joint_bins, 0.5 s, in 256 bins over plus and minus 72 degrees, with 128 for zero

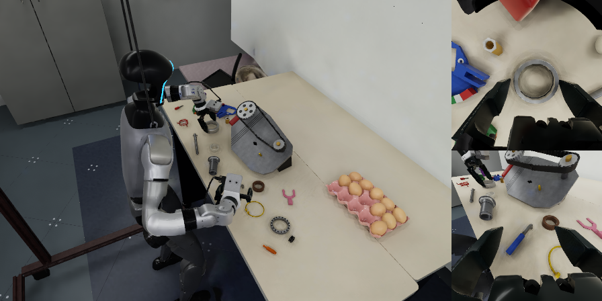R joints 10 -40 -17 -13 29 9 58, 232 -173 60, 58 75 -32, 79 -61 0, 82. L joints -36 60 -19 -3 -13 61 -53, 283 234 19, 28 -29 -92, -69 -73 2, 82. Camera -68 -805 863, 28 68 -67, 93 -38 0

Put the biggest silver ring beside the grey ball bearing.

128 128 128 128 128 128 128 255 128 128 128 128 128 128 128 244
